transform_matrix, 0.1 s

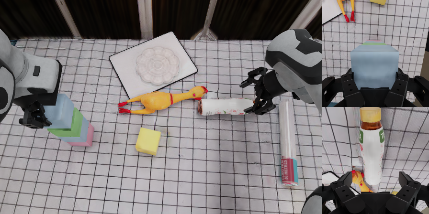R 579 -284 126, -3 45 -89, -100 -6 0, 85. L 456 281 289, -2 -1 -100, -100 -3 2, 61. Camera 250 -5 857, 36 0 -93, 3 -100 1
right matrix: 0.053 -0.998 -0.031 0.579 -0.892 -0.061 0.448 -0.284 -0.449 0.004 -0.893 0.126; gripper: 0.085
left matrix: 0.035 -0.999 -0.018 0.456 -0.999 -0.035 -0.007 0.281 0.006 0.018 -1.000 0.289; gripper: 0.061

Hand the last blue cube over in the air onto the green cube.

right matrix: 0.069 -0.997 -0.036 0.591 -0.906 -0.077 0.417 -0.279 -0.419 0.004 -0.908 0.106
left matrix: 0.009 -1.000 -0.001 0.458 -1.000 -0.009 0.003 0.284 -0.003 0.001 -1.000 0.288; gripper: 0.021
